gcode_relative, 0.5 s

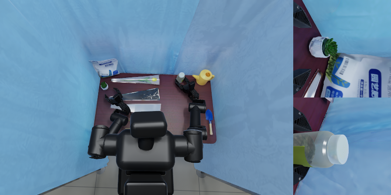R 599 -280 28, 83 47 -30, 50 -87 0, 62. L 444 327 42, 70 66 -26, 68 -73 0, 84. Camera -21 -2 1287, 32 1 -95, 3 -100 0

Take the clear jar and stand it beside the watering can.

T1 G91 G1 X-2.0 Y-0.3 Z0.0 A0.0 B0.0 C0.0 S84.2
T2 G91 G1 X17.8 Y18.6 Z-6.0 A0.1 B0.0 C2.0 S84.0
